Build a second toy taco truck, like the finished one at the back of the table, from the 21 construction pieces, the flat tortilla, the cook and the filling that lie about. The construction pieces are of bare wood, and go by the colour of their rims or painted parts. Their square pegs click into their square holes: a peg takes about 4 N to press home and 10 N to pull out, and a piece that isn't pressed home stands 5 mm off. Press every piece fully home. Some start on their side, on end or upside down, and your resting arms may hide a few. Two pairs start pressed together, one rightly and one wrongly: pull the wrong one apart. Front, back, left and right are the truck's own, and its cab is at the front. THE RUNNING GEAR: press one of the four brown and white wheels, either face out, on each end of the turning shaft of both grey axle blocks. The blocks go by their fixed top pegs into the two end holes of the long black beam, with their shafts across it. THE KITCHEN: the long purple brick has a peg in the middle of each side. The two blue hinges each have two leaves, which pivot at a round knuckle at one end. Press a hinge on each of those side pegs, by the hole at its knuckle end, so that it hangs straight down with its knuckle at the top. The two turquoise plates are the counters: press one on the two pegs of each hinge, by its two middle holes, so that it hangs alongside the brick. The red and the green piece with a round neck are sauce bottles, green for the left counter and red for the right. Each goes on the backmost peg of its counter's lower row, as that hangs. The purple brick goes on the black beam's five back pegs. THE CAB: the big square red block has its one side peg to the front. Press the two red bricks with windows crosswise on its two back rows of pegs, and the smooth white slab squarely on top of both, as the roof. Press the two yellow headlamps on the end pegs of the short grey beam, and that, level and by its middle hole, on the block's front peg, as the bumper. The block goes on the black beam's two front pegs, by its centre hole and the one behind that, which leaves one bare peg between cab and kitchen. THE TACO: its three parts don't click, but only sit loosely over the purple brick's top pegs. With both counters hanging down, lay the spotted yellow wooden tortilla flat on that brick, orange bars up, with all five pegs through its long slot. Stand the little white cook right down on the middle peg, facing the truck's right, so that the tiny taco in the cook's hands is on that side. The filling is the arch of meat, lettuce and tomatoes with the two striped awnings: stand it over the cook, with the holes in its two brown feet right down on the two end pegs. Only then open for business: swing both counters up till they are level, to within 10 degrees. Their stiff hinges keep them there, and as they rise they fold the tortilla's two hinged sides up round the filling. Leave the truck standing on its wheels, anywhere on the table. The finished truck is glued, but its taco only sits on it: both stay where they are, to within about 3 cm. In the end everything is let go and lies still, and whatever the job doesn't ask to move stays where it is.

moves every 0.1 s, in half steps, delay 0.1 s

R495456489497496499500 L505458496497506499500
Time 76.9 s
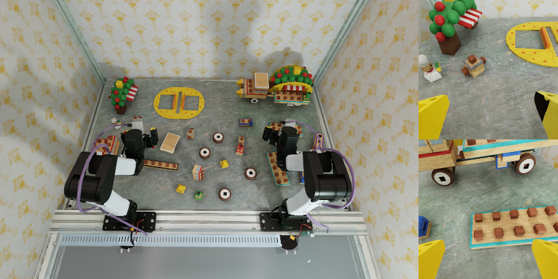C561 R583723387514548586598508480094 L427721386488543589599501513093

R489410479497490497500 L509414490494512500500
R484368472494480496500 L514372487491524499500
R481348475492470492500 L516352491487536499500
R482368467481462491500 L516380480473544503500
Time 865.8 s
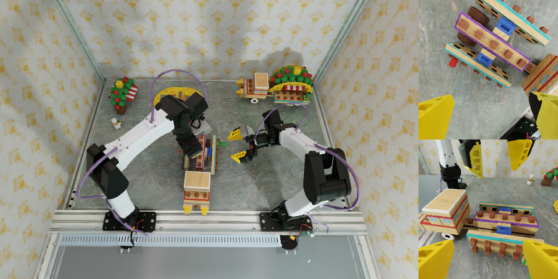C561 R522696351404526489489502599074 L482691353508599510555503417082

L494482604527462486500
L492482610527460486500
L495480600527466486500
L489482607527462486500
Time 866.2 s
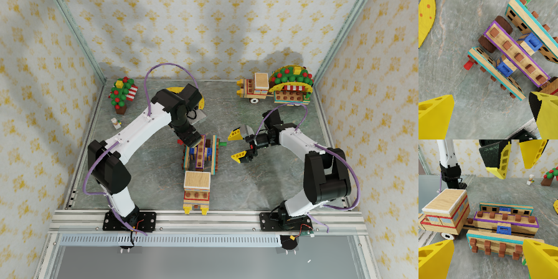C561 R522696351404526489489502599074 L479692364510598515569504428082

L488482611529460486500
L493482601528464488500
L490484609528462488500
L487484614529458488500
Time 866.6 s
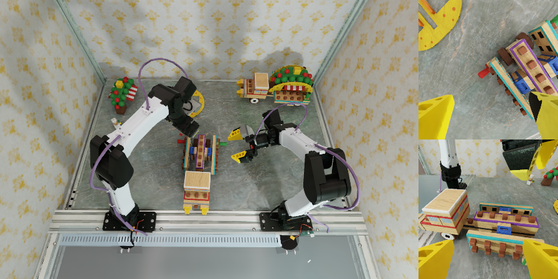C561 R522696351404526489489502599074 L477694374510597521580504440082

L488480605528464488500
L483484609530460489500
L483486614529458488500
L487484603528462490500
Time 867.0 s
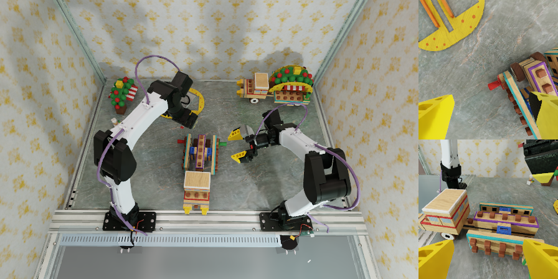C561 R522696351404526489489502599074 L474695384510596526589503454082

L482488612530458489500
L479490615530456489500
L483486605530462489500
L480490611530460489500
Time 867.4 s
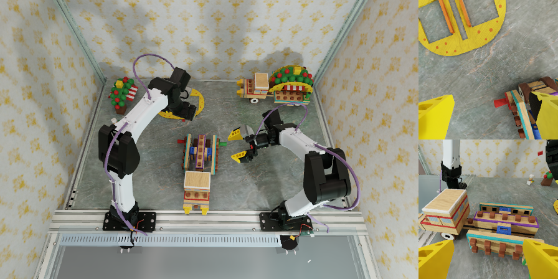C561 R522696351404526489489502599074 L472699394508595532596502471082

L477494614532456489500
L482490605531462491500
L478500607527470493500
L477504610526480495500
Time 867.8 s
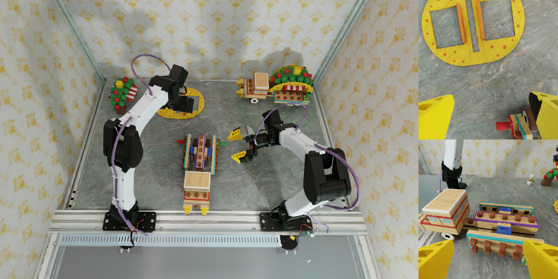C561 R522696351404526489489502599074 L470703404506593536599499486082

L474510619524484496500
L473524616523488499500
L477532610522492500500
L482536601522496500500
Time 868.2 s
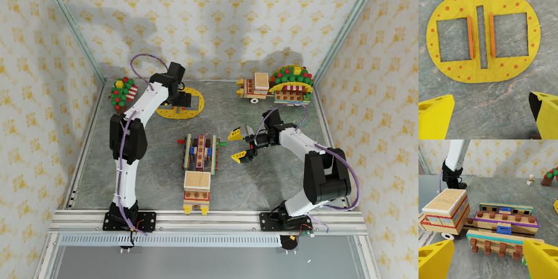C561 R522696351404526489489502599074 L466710415504592538600499493082

L489536592522498500500
L492532579523500499500
L495524570523500497500
L496516562523500497500
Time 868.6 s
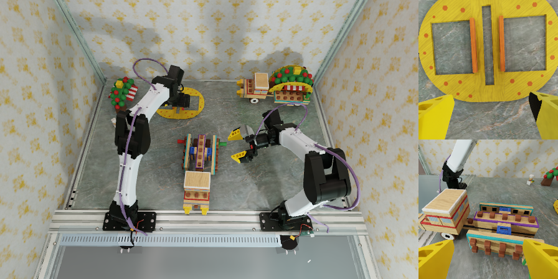C561 R522696351404526489489502599074 L464720422503592539600499495082

L493520555519500499500
L492526547515500500500
L494520542513500501500
L493516540513500501500
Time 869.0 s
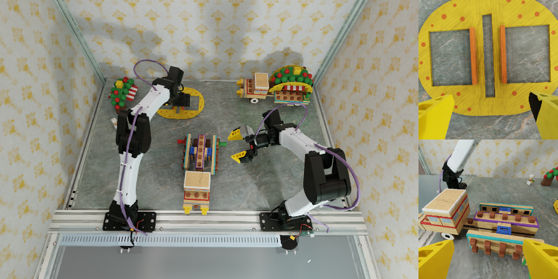C561 R522696351404526489489502599074 L464723426503591542600498495082

L494512542513500501500
L494512542513500501500
L493514544513500501500
L493508546515500500500
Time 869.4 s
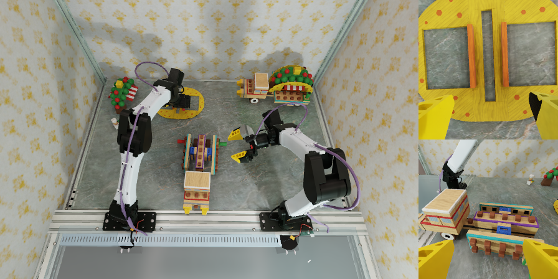C561 R522696351404526489489502599074 L464727426503591541600499495082

L495498545517500499500
L495488545517500499500
L496484543517500499500
L496484543517500499500
